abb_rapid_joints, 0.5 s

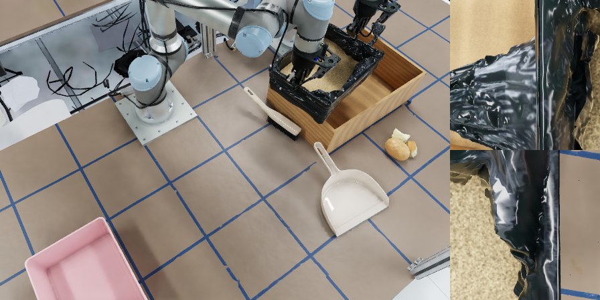R joints 118 -88 96 -98 -91 18, 394 -24 273, 0 0 -100, 17 -99 0, 7. L joints -82 -66 -117 -87 90 -2, 338 288 274, 0 0 -100, 17 -99 0, 6. Camera 872 -635 1098, -43 30 -85, 57 82 0
T_ROB_R: MoveAbsJ [117.6,-87.5,95.6,-98.1,-90.7,17.6], vmax, fine, tool0;
T_ROB_R: g_MoveTo 6.8;
T_ROB_L: MoveAbsJ [-81.6,-66.0,-116.8,-87.2,89.7,-2.0], vmax, fine, tool0;
T_ROB_L: g_MoveTo 6.5;

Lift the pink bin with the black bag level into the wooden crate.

T_ROB_R: MoveAbsJ [121.9,-84.4,92.4,-97.6,-90.6,25.3], vmax, fine, tool0;
T_ROB_R: g_MoveTo 0.1;
T_ROB_L: MoveAbsJ [-74.9,-66.6,-116.5,-87.0,89.8,8.4], vmax, fine, tool0;
T_ROB_L: g_MoveTo 0.0;
